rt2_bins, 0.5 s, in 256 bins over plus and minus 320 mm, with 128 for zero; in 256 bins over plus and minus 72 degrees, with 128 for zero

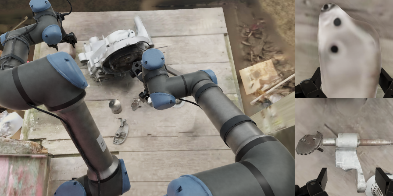R 429 -20 88, 0 0 -100, 74 -67 0, 74. L 727 441 17, 0 1 -100, 20 -98 -1, 83. Camera 72 1 979, 35 0 -94, 0 -100 0

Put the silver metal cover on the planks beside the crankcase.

0 128 128 124 128 128 128 39 128 128 129 127 128 128 0
